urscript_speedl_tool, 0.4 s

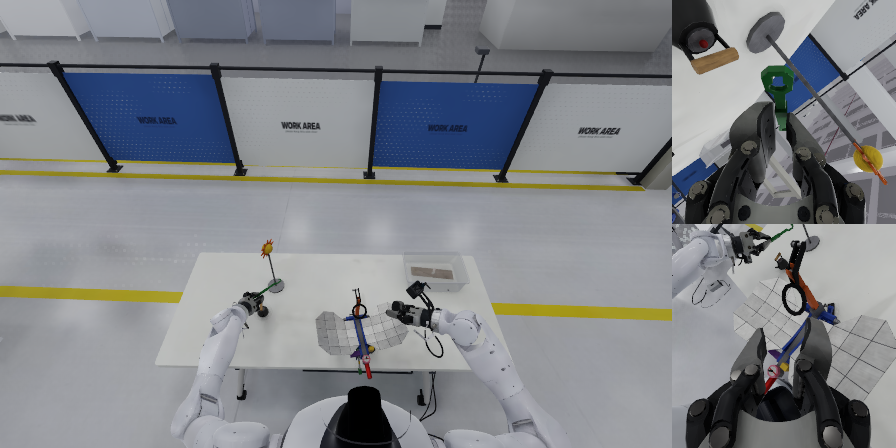R 195 974 543, -83 36 42, 55 46 69, 36. L -335 1186 730, 21 53 82, -55 -63 55, 10. Camera 1323, 0 71 70, 100 0 0

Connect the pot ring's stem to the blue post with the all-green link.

speedl(in_tool([0.000, 0.000, 0.000, 0.00, 0.00, 0.00]), a=5) # right
rq_move(177) # right
speedl(in_tool([-0.102, -0.008, -0.014, -0.09, -0.29, 1.10]), a=5) # left
rq_move(255) # left
